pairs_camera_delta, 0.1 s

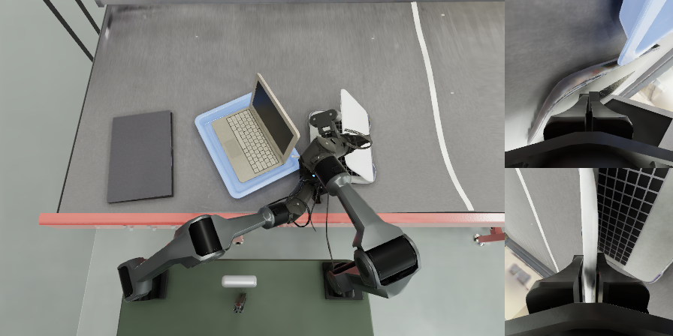R 276 -75 811, 57 -19 80, -78 18 60, 10. L 217 3 910, 50 -50 71, -39 -86 -33, 0. Camera 897, -1 -34 -94

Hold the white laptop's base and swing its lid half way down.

R: position x=+2 y=-1 z=-2 rotation rx=-0.5 ry=+0.7 rz=-0.3 grip=+33 | L: position x=-5 y=+2 z=+6 rotation rx=-0.2 ry=-1.4 rz=+0.0
